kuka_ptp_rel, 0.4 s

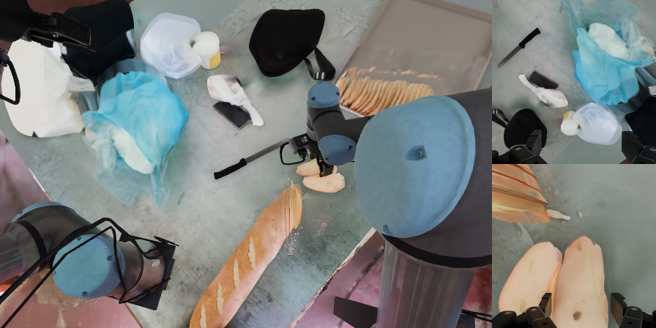R joints 110 -53 112 -138 -92 80, 425 -70 21, -17 -10 -98, 84 50 -20, 69. L joints 73 -126 113 -102 -82 -16, 369 424 539, 45 1 -89, -2 100 0, 88. Camera 60 -13 892, 35 19 -92, 22 -97 -11

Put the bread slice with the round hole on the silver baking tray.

R: PTP_REL {A1 0.03, A2 0.15, A3 -0.04, A4 -0.07, A5 -0.02, A6 -0.04}
R: GRIP(57.8)
